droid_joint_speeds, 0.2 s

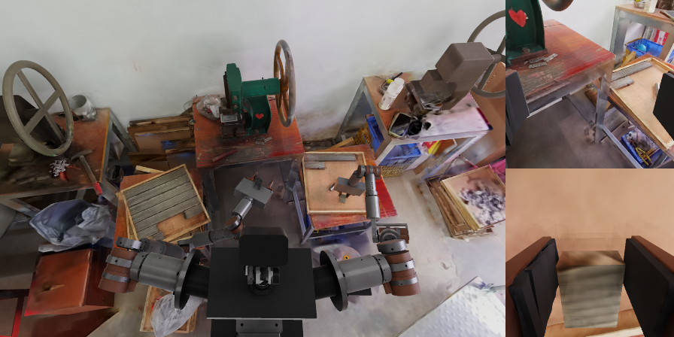R joints -76 63 101 -77 24 98 11, 489 -496 51, -2 0 -100, -25 -97 0, 34. L joints -97 -105 163 -112 52 80 -45, 419 -23 384, 83 -44 -35, -47 -88 1, 72. Camera -127 24 1508, 47 0 -88, 1 -100 0

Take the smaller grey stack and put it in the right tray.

[0.02, 0.00, 0.00, 0.02, 0.00, 0.00, -0.01, 1.00, 0.00, 0.00, 0.00, 0.00, 0.00, 0.00, 0.00, 0.00]
